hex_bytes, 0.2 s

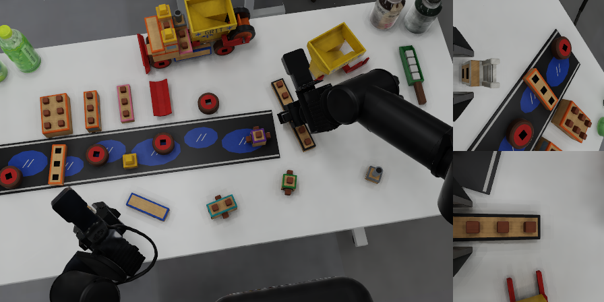R 161 1092 449, -13 94 31, 92 0 38, 45. L -292 1044 189, -48 77 43, 67 0 74, 41. Camera 1113, 0 95 31, 100 0 0

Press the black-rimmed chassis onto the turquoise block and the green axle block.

80080080080080080091B8037FC78E8008008009D8
